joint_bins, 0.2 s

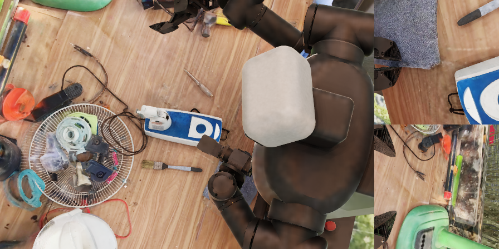R joints 7 -8 -19 -117 11 45 42, 492 -343 215, 80 21 -56, 27 -96 3, 92. L joints 10 15 -40 -104 92 60 79, 78 2 27, -13 -10 -99, -23 -96 13, 8. Camera 184 257 1552, 7 -22 -97, -96 -29 0

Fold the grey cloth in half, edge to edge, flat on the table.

128 128 128 128 128 128 128 255 132 143 141 110 150 138 121 0
